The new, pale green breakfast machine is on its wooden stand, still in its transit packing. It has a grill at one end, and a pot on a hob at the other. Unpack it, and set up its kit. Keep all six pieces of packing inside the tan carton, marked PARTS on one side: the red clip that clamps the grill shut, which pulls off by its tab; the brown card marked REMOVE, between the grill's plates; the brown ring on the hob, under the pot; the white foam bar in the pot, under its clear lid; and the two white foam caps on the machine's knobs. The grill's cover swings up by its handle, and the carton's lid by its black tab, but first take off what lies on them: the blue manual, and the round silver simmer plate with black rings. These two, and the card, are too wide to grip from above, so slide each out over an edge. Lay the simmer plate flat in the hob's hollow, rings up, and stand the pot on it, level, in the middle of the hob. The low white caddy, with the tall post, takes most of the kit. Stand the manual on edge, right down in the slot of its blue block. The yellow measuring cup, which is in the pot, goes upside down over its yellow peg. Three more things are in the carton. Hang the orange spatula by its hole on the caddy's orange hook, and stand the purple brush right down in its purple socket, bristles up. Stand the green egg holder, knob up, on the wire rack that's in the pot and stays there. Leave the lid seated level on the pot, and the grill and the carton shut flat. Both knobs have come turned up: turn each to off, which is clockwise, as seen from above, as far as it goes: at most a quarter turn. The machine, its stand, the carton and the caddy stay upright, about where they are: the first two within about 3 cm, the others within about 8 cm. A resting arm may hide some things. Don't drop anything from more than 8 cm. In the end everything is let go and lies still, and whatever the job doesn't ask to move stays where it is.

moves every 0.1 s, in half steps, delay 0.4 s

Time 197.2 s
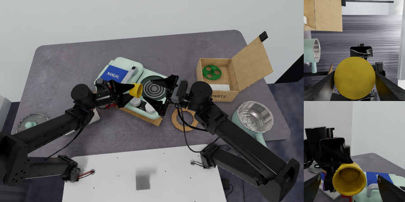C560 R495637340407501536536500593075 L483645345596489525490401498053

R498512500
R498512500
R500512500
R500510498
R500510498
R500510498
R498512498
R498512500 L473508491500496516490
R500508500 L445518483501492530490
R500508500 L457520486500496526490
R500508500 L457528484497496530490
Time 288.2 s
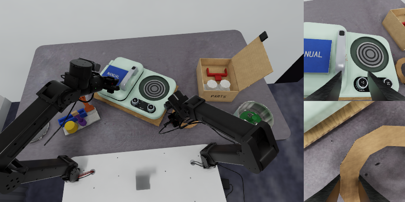C560 R529705339489597522588499547023 L462647358547560564587479455035

R573412513510508501490
R562436524504506500490
R549456535502504500490
R542466542500504502490
R524476526
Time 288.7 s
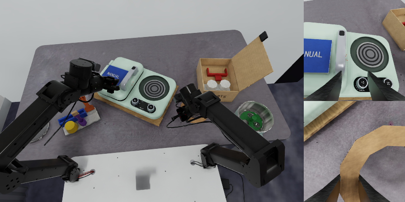C560 R541690343490595531592497538023 L462647358547560564587479455035

R521486534500500502490
R527488549498502502490
R534486564500506500490
R518488542
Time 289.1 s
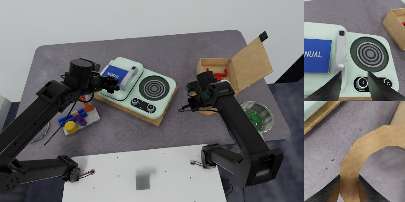C560 R550683350492594532594497533023 L462647358547560564587479455035

R516494544502502502490
R523496558500504502490
R529498571500504502490
R516496546
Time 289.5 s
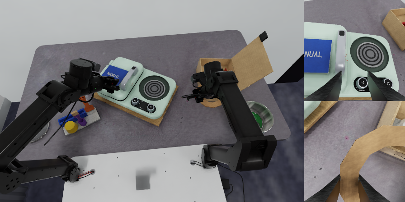C560 R555681359494595531596497529024 L462647358547560564587479455035

R514498546500502502490
R518500560498504502490
R525504571496506502490
R514502544
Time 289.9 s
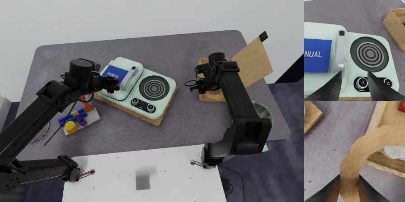C560 R560681369495595531597497526024 L462647358547560564587479455035

R514502542498502502490
R519504556496504502490
R525508571496506502490
R516506542
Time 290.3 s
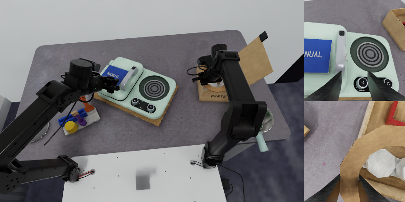C560 R564681381496596529598498522024 L462647358547560564587479455035

R516504540496504500490
R521504554496504500490
R528510569496506500490
R518510540496506502490
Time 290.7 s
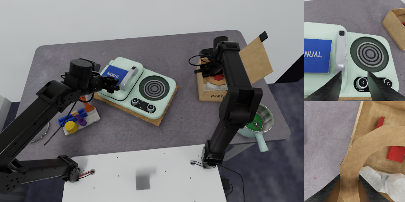C560 R568682391497596528598498519024 L462647358547560564587479455035

R512532523496504502490
R510554525
R511564531498504502490
R506562521
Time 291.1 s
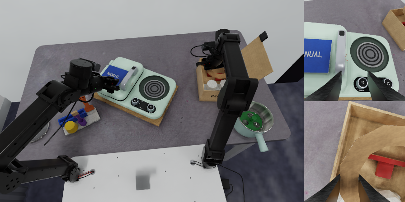C560 R572683402498596526599498516024 L462647358547560564587479455035

R501558510
R500540504
R500524504
R499508506500500500514
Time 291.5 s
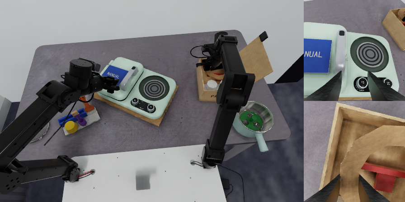C560 R574694406498597525599498514023 L462647358547560564587479455035

R500506502500500500511
R500506500498500500508
R498504502
R498474500
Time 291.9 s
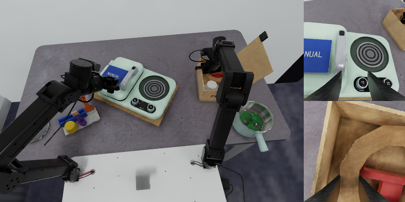C560 R574697406498597525599498514026 L462647358547560564587479455035

R498446500
R496432498
R497432494
R497464492
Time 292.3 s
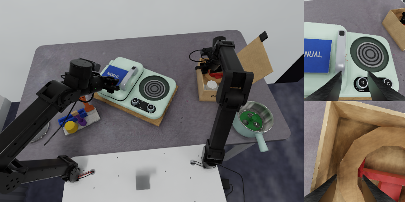C560 R574694406499597525599498513034 L462647358547560564587479455035

R497496492
R497510494
R498508498
R498506500
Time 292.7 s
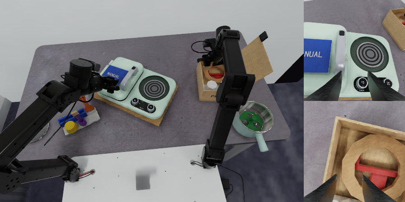C560 R574682407499596527599497513034 L462647358547560564587479455035

R498506500
R498506500
R498506500
R498506500
R498506500
R498504500
R498504500
R498504500
R498504500
R498504500 L490516525493500505505
R498504500 L479532548487498513505
L475536550487500515500
L477534548487502515506
L477532554487504515505
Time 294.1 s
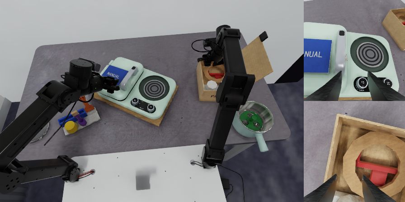C560 R574683406499597524599498513034 L462648359547561564587479456037

L479532550487504515500
L479536548487506515506
L479534550487506515506
L479534546487504513500
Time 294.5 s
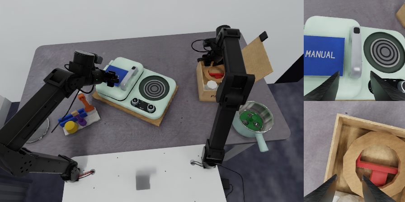C560 R574683406499597524599498513034 L457655371539572557590484459044

L488522525491502509500
L490516519493502507505
L490514523493502507505
L488518525493502507500
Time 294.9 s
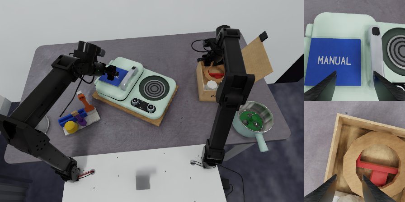C560 R574683406499597524599498513034 L453662381533580550590489458050

L488516519493502507500
L491512515495502506500
L491510513495500506500
L491510513496500504500
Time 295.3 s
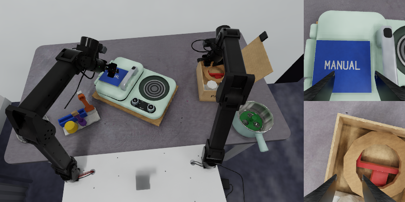C560 R574683406499597524599498514034 L452665386531583546590491457054

L491512513496500504500
L491512511496500504500
L495508508
L496506504
